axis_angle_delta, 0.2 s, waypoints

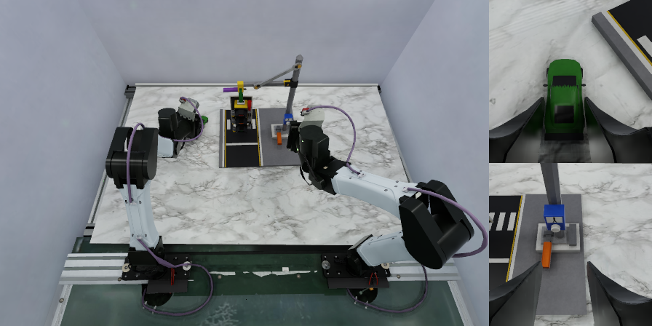R 393 -145 159, 96 1 -27, 1 -100 2, 44. L 539 221 20, 83 -43 -35, -46 -89 1, 39. Camera -108 40 840, 49 -1 -87, -1 -100 0

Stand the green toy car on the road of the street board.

right rotation: -0.22 -0.23 -0.95 0.1; gripper: 4.5
left position: 0.0 0.1 3.0; gripper: 0.0
